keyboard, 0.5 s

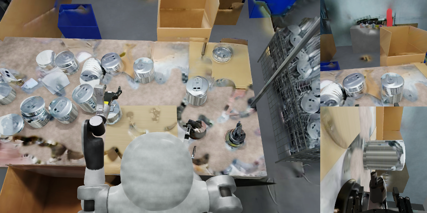R 140 1252 434, 22 11 97, 3 -99 11, 57. L -275 1016 583, 11 29 95, 99 1 -12, 69. Camera 1328, -2 91 42, 100 2 0

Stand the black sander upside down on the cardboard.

R> d4 f2 w18 x57
